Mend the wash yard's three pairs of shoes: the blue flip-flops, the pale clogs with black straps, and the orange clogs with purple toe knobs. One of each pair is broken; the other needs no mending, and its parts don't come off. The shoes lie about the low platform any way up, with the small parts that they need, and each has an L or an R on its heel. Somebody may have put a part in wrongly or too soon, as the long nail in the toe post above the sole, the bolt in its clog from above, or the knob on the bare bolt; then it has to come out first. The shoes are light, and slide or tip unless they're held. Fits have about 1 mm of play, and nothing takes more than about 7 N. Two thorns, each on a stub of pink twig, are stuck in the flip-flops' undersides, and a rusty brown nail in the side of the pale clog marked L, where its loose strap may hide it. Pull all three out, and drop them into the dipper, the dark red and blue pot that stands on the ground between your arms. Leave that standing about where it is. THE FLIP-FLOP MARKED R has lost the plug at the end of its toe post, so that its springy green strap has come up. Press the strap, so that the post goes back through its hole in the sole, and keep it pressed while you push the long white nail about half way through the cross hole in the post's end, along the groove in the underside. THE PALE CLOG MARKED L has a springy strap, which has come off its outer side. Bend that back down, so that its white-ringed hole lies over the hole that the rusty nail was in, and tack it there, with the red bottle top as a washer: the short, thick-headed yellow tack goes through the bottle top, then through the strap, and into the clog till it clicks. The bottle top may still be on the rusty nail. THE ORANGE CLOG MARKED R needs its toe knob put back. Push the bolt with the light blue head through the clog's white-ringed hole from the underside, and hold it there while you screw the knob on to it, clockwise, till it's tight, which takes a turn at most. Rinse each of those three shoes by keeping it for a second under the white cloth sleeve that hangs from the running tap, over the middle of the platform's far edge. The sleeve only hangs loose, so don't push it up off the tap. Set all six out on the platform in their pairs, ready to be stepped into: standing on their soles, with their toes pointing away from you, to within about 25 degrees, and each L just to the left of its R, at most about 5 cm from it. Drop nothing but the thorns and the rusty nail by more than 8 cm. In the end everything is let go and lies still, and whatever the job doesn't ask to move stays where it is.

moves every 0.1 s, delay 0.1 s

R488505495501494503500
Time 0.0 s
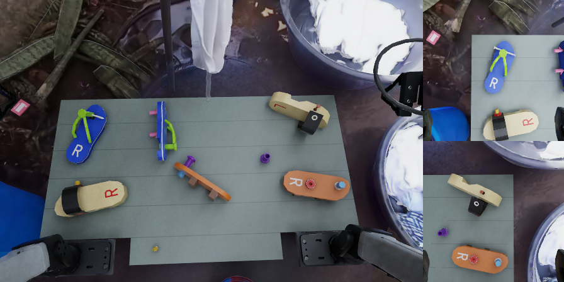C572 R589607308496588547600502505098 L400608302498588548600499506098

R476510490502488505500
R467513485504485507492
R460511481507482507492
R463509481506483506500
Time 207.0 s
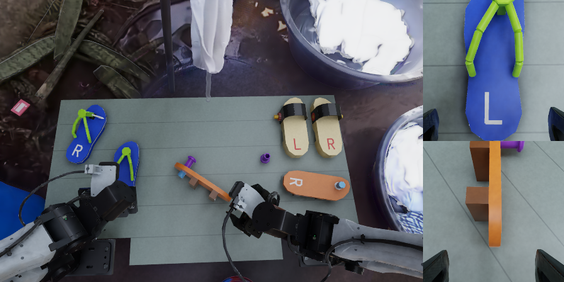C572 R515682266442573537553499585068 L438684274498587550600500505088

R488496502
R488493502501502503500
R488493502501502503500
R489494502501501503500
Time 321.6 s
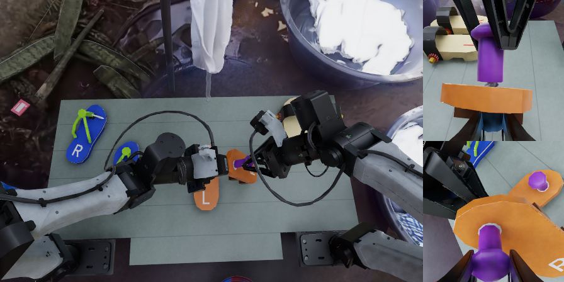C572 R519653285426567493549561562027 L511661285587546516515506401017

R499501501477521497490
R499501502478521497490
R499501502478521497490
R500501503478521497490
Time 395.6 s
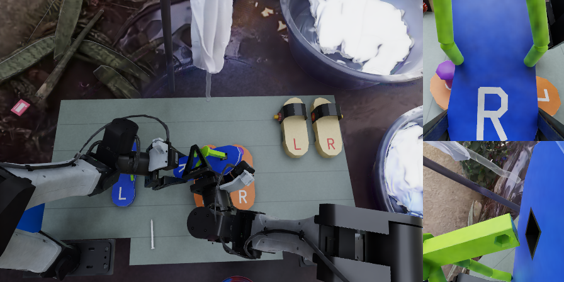C572 R496659294480518596551586494097 L484676286588548501506491401064

R505505499500500498490
R507507499500500498495
R509509498500500497500
R511510498500500496500
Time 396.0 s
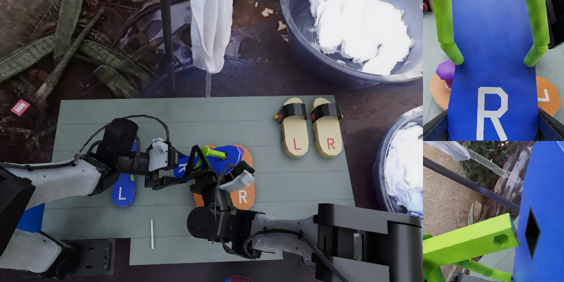C572 R496659294480518596551586494088 L484676286588548501506491401064

R510510498500500497481
R508509499500500498481
R507510499500500498477
R505507499500500500484
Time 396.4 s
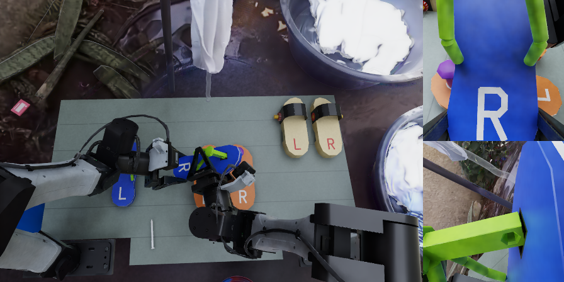C572 R497661294481518596552585494064 L484676287587549502507491401064

R504504499500500500491
R503501498
R503501498
R503501498
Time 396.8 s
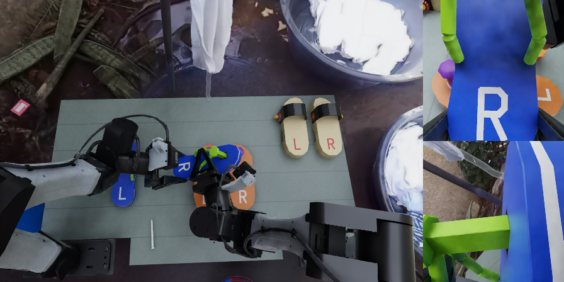C572 R497662294481518596552585494057 L484676287587549502507491401064

R503501498
R502501498
R502501498
R503501499
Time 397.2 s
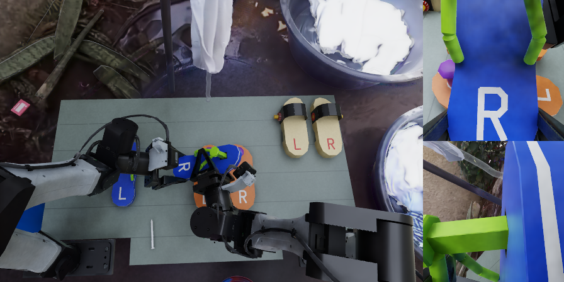C572 R498662294481518596551586494057 L484676287587549502507491401064

R503501500
R503501500
R503501500
R502501500
R502500500
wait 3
R501500500500500500460
R501500500500500500460
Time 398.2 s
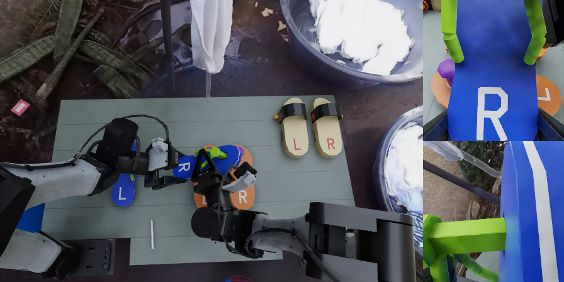C572 R498662294481518596552585494050 L484676287587548501507490401064

R499499500501500500460
R499499500501500500460
R499499500500500500460
hold
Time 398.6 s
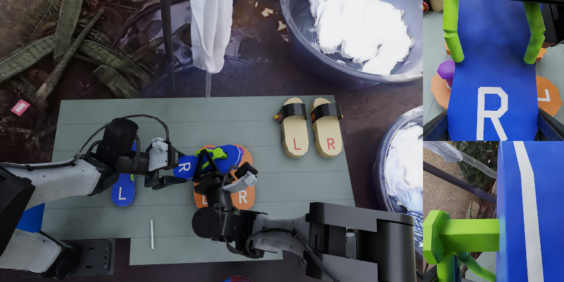C572 R498662294481518596552585494050 L484676287587548501507491401064

hold
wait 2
L500500499500500500530
L500500499500500500530
R499498500 L499501500500500501523
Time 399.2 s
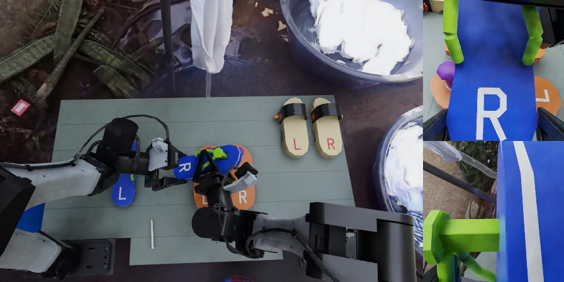C572 R499663294481519596553584494050 L484675286588547500505490401091

R498497501 L498503502501498502500
R498497501 L498503503501498502500
R498497500 L498504503501497503500
R498497500 L498502503502499502500
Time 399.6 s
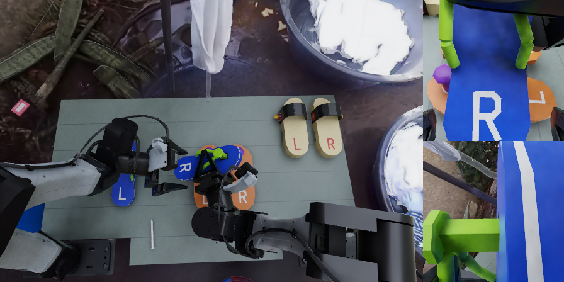C572 R499663294481519596553584494050 L484675286588547500505490401092

R498497500 L498499502503500501500
R499498500 L494492501505502499500
R499498500 L490486500507503498500
R499498501 L479486503503498501500
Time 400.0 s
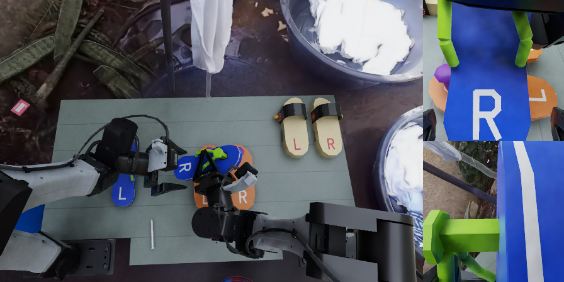C572 R499663294481519596553585494050 L483673286588547500504494400092

R499498501 L470489505498492504500
R499498500 L472495501495487506500
R499498500 L477501497493483508500
L481510489490479509489
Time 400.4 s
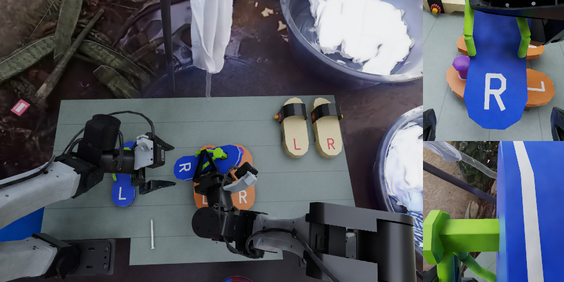C572 R499663294481519596552585494050 L475669286586551508513493401092

L483514486488474509489
L485516484488471509487
L487516483487470509492
L486515486487468509488
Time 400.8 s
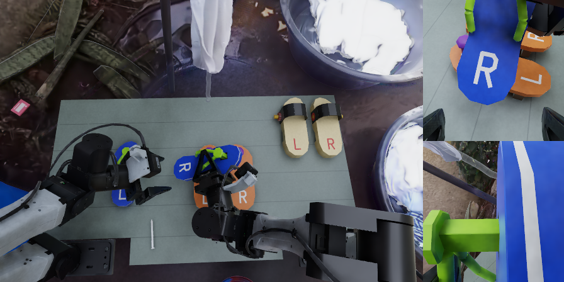C572 R499663294481519596552585494050 L472670280578558522535489407074

L485515487488467508491
L484515487488466507488
L483515488488465507492
L488506491489465504489
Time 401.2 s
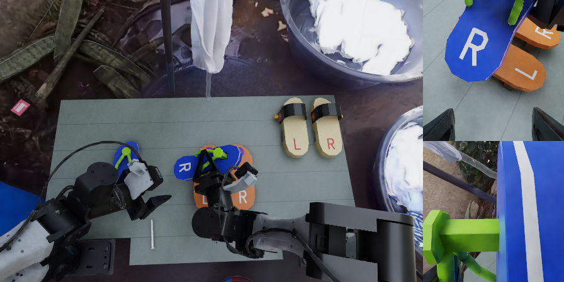C572 R499663294481519596552585494050 L471672272568565534556484419059

L494496494491465501492
L493500492490465502488
L494502491490466503491
L495502489490466502488
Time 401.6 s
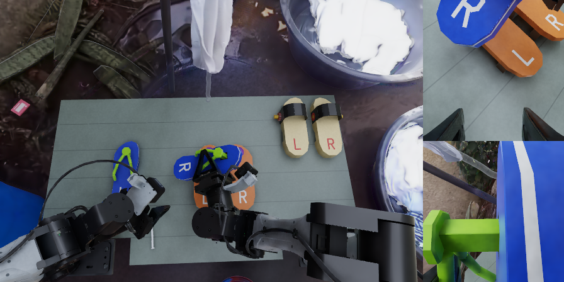C572 R499662294481519596552585494050 L470674264554574539574480436043

L496502487491467501492
L497503484491467501489
L498503482491468501492
L498504480491468501494
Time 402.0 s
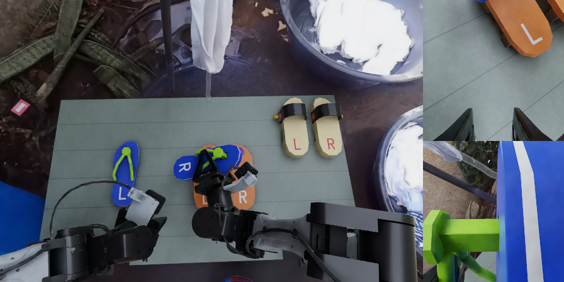C572 R499662294481519596552585494050 L468677254537584540588481457029

L498506478491469501500
L497508475490469503500
L497510472490470504500
L496511471491470504500
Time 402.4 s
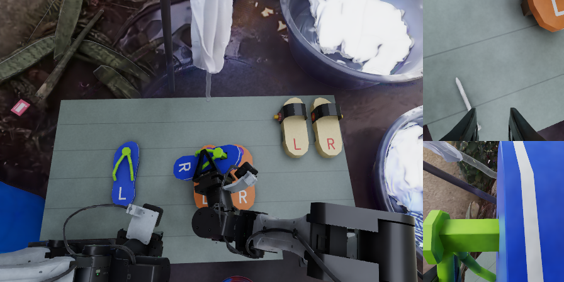C572 R498662294481519596552585494050 L466680244520591537597487481027

L495513470491472505500
L496510480494478503500
L497512483496482503500
L496513485498487505500
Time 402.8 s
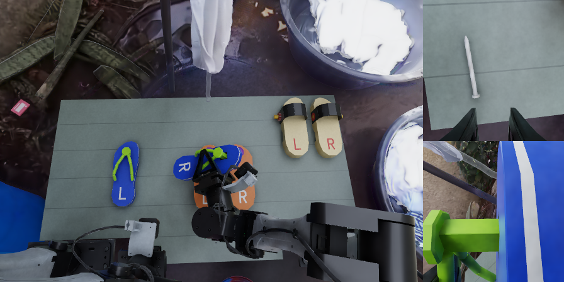C572 R498662294481519596552585494050 L465684236508595532600491502027

L496512489499490505500
L494512496501492504500
L493511502502494504500
L491511504502496504500
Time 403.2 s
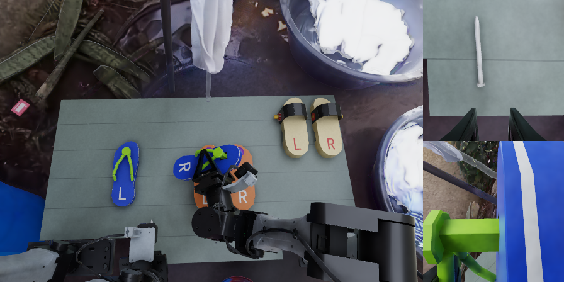C572 R498662294481519596552585494050 L463687234501595530600496509027

L491510505502497504500
L489511506503497504500
L486513507503497505500
L484513508503497506500
